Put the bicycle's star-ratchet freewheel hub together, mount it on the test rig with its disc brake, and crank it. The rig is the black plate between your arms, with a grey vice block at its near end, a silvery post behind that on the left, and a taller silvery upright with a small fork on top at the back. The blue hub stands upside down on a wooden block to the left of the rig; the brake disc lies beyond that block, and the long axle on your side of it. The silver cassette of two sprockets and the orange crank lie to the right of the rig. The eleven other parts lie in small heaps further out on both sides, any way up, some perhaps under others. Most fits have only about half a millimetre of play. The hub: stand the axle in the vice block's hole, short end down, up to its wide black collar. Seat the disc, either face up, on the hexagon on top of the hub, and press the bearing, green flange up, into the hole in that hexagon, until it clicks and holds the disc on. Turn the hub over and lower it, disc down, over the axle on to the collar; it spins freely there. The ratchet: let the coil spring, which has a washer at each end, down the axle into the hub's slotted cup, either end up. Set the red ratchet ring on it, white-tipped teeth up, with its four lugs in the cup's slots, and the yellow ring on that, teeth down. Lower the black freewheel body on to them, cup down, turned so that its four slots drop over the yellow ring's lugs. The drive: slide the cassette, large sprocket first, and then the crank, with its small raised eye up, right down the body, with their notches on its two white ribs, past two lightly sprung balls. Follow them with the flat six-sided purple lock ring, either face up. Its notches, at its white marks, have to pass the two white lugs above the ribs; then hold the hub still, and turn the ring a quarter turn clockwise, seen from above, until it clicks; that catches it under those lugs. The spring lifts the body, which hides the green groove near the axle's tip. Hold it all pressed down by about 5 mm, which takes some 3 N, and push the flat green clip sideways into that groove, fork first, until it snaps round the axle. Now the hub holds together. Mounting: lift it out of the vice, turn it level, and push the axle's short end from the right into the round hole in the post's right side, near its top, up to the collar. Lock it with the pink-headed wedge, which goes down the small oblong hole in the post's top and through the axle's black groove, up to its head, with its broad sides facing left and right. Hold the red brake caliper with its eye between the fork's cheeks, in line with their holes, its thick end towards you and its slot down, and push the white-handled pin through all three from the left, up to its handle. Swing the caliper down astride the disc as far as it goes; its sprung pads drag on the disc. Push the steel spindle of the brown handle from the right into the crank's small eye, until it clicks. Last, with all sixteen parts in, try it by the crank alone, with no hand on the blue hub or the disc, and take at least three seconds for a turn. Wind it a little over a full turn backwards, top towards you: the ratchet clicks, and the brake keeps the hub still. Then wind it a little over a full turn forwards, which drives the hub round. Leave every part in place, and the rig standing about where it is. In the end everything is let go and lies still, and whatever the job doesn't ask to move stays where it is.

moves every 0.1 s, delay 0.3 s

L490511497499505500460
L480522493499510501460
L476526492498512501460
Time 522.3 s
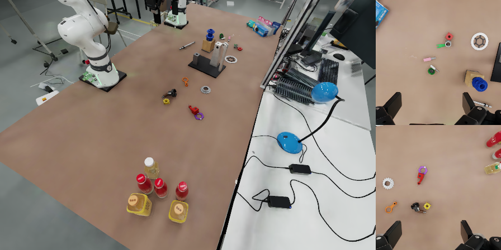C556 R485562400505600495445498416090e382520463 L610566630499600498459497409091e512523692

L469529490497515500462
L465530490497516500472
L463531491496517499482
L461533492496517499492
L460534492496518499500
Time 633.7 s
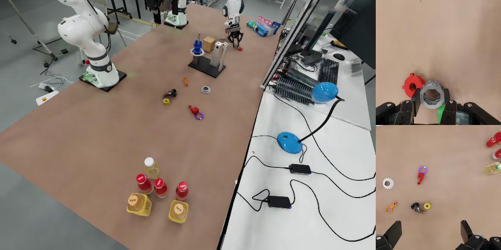C556 R485562400505600495445498416090e382520463 L624688602531590469415541534038e552551679

L499501501
L499501501
L499501501
L499501501
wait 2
L498485500
L496470499501500501490
L484457490502500502490
L473446483504500503490
L464446479505500503490
L459450478505500503490
L458456480505501503490
L469467490504500502490
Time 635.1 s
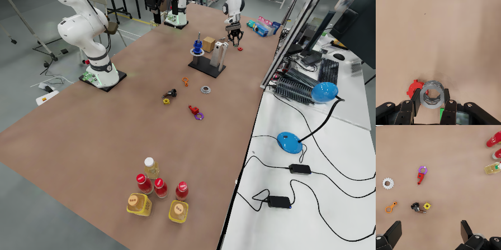C556 R485562400505600495445498416090e382520463 L621682598528591469413538532038e551548682

L471470491504500502490
L471470490504500502490
L466467485504499503490
L473470489504500502490
L471468488504500502490
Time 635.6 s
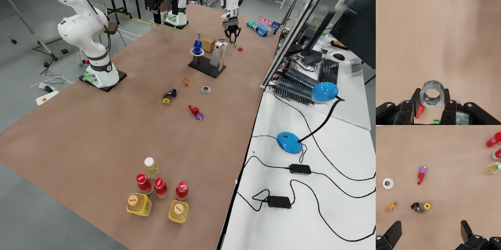C556 R485562400505600495445498416090e382520463 L608671589524593473412533534038e543541682

L470468487504500502490
L465466483504499502490
L472471488504500501490
L471469486504499501490
L469468484504499502490
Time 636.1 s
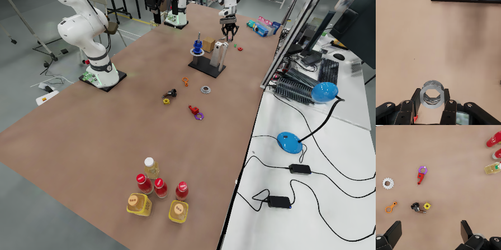C556 R485562400505600495445498416090e382520463 L598665582520595476410528534038e538538681

L466465479504499503490
L474469483503499502490
L473468481503499502490
L471468481504499502490
L466466477504499503490
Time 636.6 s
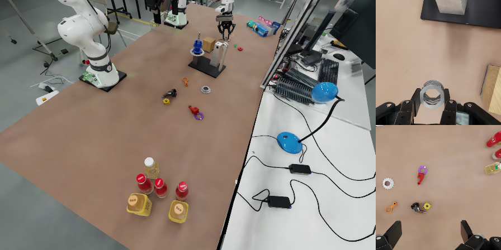C556 R485562400505600495445498416090e382520463 L587658575517596479409523535038e533535679

L473470481503499502490
L471469480503499502490
L470468480503499502490
L465466477503499503490
L472470481503500503490
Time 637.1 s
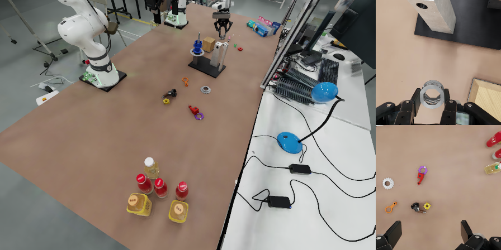C556 R485562400505600495445498416090e382520463 L578652568514597483408520535038e529533677

L470469480503500503490
L468468479503499503490
L464466476503499504490
L470471480502500503490
L468471478502500504490
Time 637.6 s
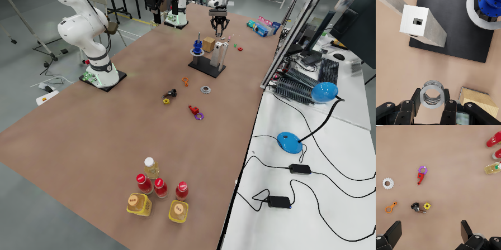C556 R485562400505600495445498416090e382520463 L568645561512598486408516535038e527533675

L466471477503500505490
L462469473503500506490
L468474477502500505490
L466474475502500505490
L465473474502500506490
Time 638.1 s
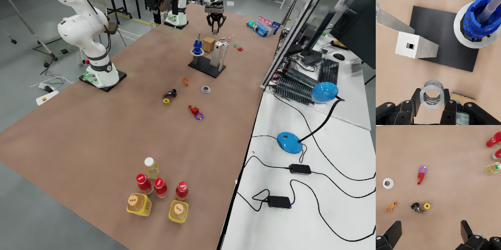C556 R485562400505600495445498416090e382520463 L559638554510599490407513534038e524533672

L461470471503500507490
L457468468503500507490
L455467467503500507490
L462472472502501507490
L465473473502501507490
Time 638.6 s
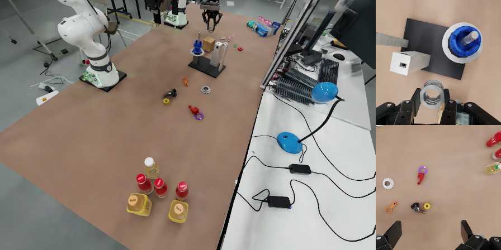C556 R485562400505600495445498416090e382520463 L548631547507599493406509533038e523535667

L468475475502501507490
L473477479501500506490
L473483480501501506490
L475487482501501505490
L476489483502501505490
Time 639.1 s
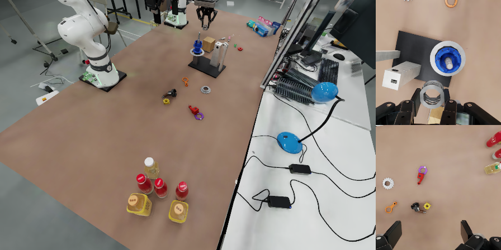C556 R485562400505600495445498416090e382520463 L537624539503600496406504532038e523539660

L479490484501501504490
L484490487501501503490
L489492491
L493494494
L495495496
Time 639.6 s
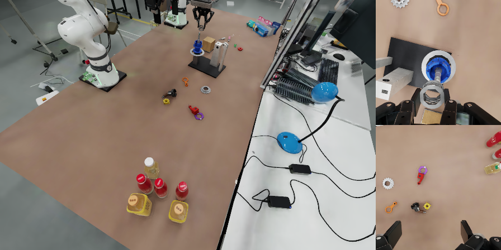C556 R485562400505600495445498416090e382520463 L530624534499600498405500532038e523543655

L495496496
L495496496
L494493495
L494491495
L494489495
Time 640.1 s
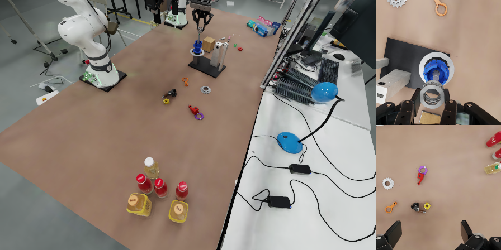C556 R485562400505600495445498416090e382520463 L529626533498600499405498531038e523545653

L495488495
L495488495
L495488495
L495488496
L497491498
L498494500
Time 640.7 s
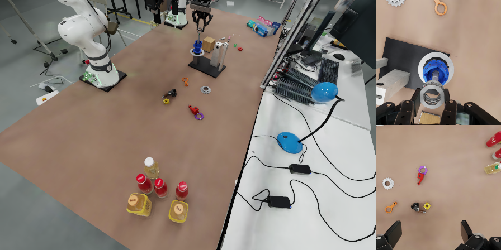C556 R485562400505600495445498416090e382520463 L529627533498600499405498531038e524545653

L500496503
L501498504
L500499504
L500500504
L499500503
